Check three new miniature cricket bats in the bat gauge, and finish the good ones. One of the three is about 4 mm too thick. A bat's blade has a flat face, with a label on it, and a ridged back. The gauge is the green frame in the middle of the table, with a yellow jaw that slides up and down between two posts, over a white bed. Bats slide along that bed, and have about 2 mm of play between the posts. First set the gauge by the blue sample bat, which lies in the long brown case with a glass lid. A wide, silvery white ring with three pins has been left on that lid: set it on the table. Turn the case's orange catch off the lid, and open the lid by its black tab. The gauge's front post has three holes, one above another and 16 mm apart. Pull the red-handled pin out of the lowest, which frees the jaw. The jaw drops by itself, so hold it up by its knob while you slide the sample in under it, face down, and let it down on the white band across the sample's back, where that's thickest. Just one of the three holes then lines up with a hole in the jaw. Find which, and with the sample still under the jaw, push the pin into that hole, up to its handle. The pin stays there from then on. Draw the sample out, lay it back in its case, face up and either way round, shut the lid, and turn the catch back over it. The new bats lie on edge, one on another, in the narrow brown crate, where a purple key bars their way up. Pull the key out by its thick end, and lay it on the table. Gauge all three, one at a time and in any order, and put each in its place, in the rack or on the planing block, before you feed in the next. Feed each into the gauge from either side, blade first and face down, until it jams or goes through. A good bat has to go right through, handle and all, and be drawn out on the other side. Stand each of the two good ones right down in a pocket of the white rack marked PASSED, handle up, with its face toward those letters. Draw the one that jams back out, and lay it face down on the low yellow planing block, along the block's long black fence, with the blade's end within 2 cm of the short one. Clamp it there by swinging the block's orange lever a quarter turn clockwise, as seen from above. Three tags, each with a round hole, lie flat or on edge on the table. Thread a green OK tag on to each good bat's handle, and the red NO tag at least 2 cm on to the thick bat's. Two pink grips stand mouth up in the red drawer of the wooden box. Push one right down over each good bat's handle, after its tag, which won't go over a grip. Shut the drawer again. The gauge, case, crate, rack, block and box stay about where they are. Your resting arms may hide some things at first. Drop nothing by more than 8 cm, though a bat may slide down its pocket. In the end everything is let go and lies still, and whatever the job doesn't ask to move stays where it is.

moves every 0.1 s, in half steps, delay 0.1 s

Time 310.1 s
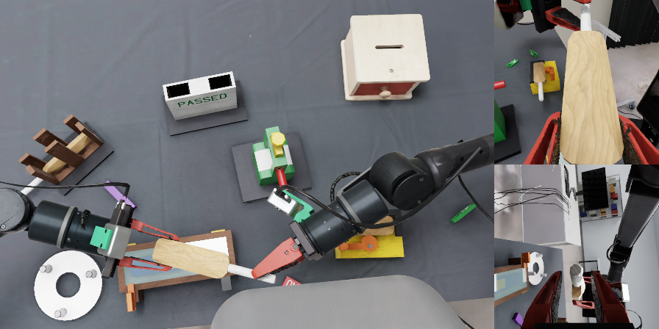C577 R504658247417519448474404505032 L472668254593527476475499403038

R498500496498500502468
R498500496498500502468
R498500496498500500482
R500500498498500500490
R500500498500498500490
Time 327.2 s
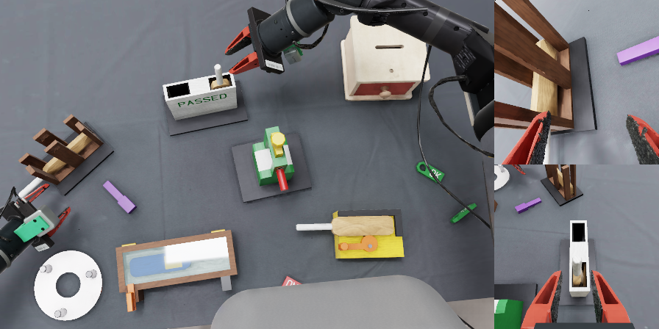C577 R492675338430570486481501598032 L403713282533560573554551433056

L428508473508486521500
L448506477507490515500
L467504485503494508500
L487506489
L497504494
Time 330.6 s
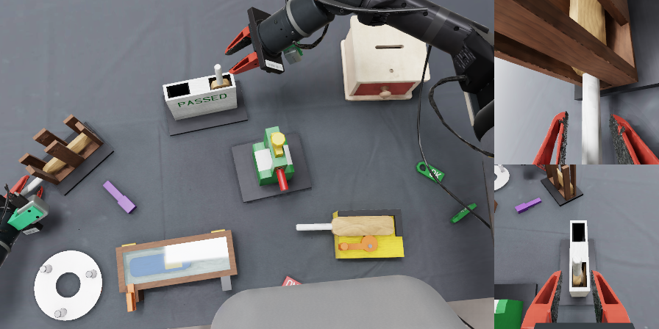C577 R492675338430570486481501598032 L387723292514551585549571449031

L505500509
L505498507
L503496506502502500469
L503496506502502500469
L503498506500500500484
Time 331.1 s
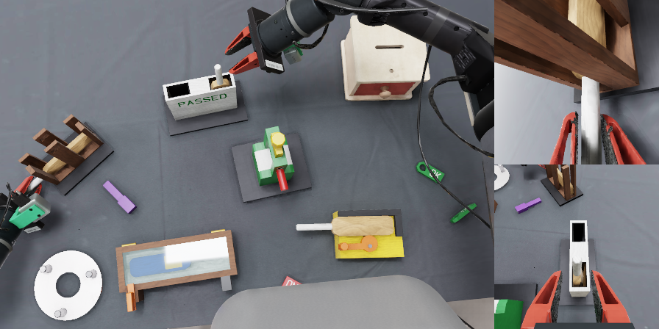C577 R492675338430570486481501598032 L388723293514551585549571449014

L504498504500500500489
L504498504502500498489
L502498502502500498489
L498490498
L494482495
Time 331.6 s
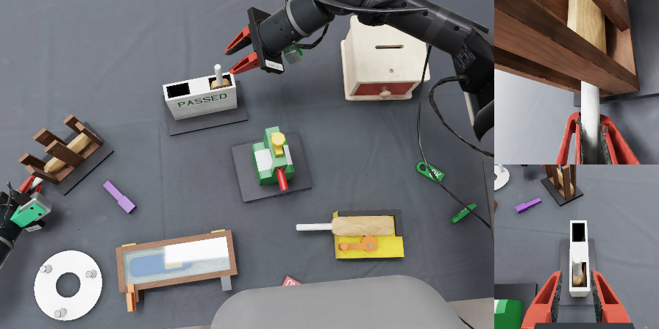C577 R492675338430570486481501598032 L388723294514551585549571449012

L496476498
L494472497
L496470498
L496470498
L496470500
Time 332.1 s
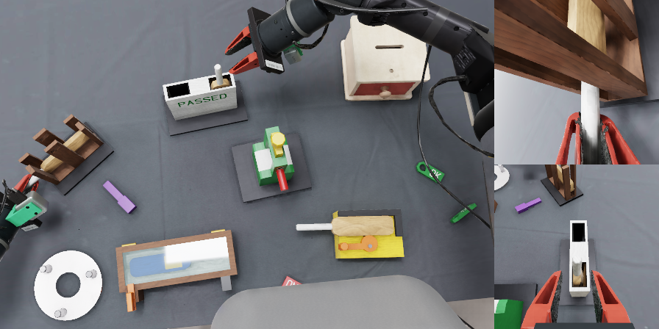C577 R492675338430570486481501598032 L388719294515551585550571449012

L496472500
L496472500
L496472498
L496470498
L496470498
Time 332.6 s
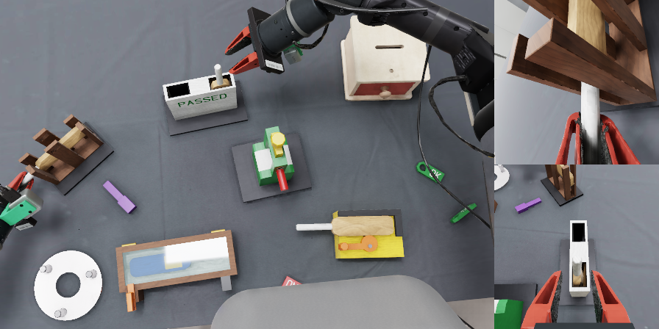C577 R492675338430570486481501598032 L389713294515551585549571449012

L496470498
L496472498
L496472498
L496470500
L496470500
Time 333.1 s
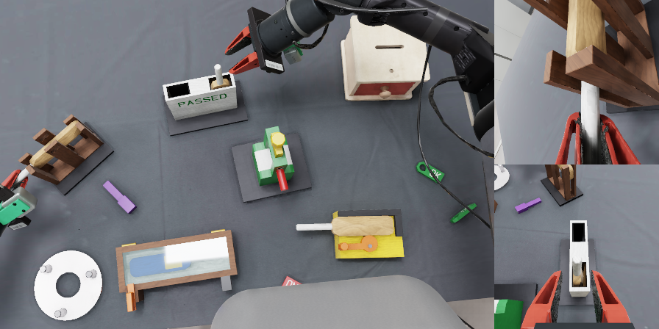C577 R492675338430570486481501598032 L388707294515551585549571449012

L496470500
L496472498
L496472498
L496472498
L496470498
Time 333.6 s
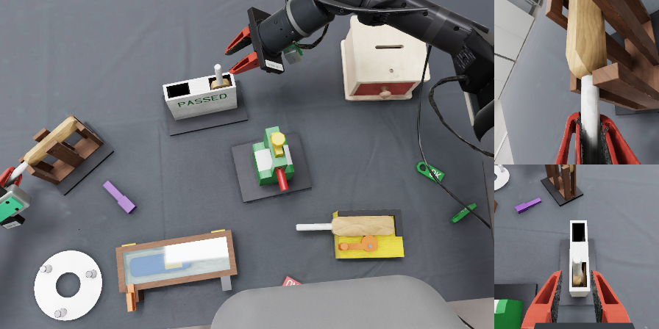C577 R492675338430570486481501598032 L388702294515551585549571449012

L496468498
L496464498
L496462500
L496462500
L496472500
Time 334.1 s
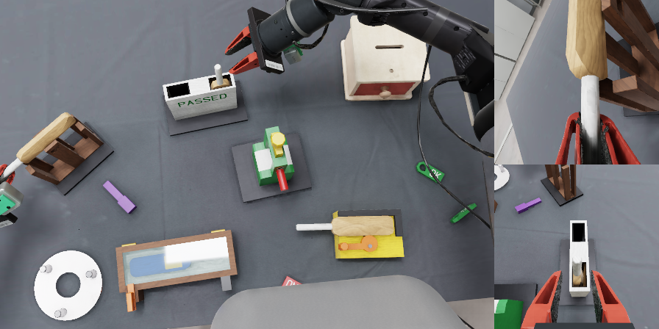C577 R492675338430570486481501598032 L388695294515551585549571449012

L496472498
L496470498
L496464498
L498462498
L498472500
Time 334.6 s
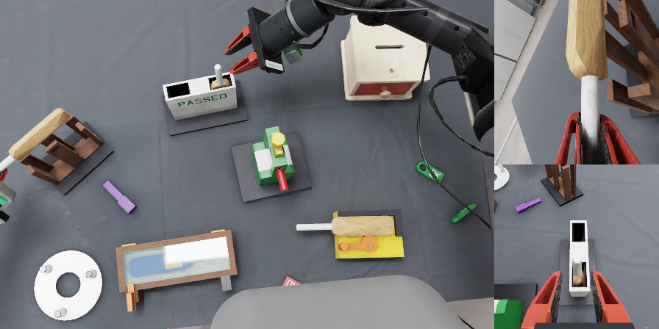C577 R492675338430570486481501598032 L388689294514551585549571449012

L498484500
L498494498
L498496496
L500496496
L500496498
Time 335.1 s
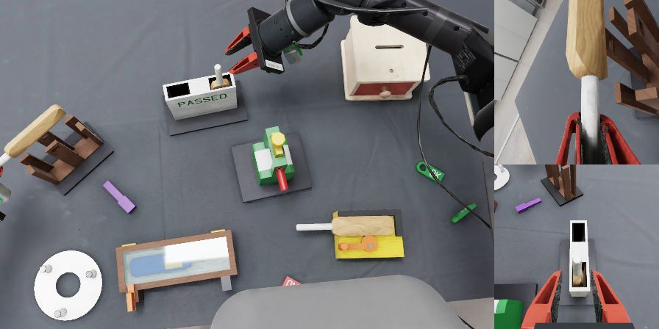C577 R492675338430570486481501598032 L388686294514550585550571450012

hold
hold
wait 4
L504498500500502498490
L518494506501504492490
L531488511503508484490
